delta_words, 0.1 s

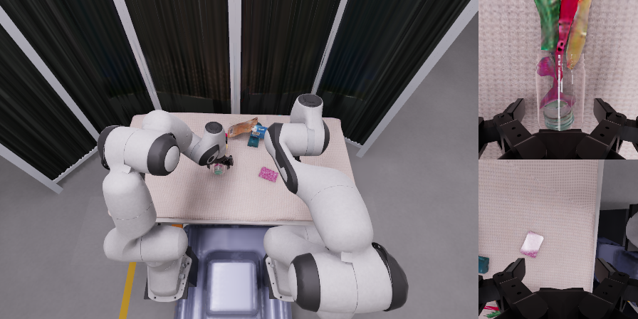R 207 899 521, 0 100 -3, -1 -3 -100, 85. L -97 1166 635, -1 100 0, 100 1 -2, 85. Camera 1204, 0 86 50, 100 -1 0

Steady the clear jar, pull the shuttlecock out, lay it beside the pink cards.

L right 1 down 8 away 4 tipaway 0 close 40
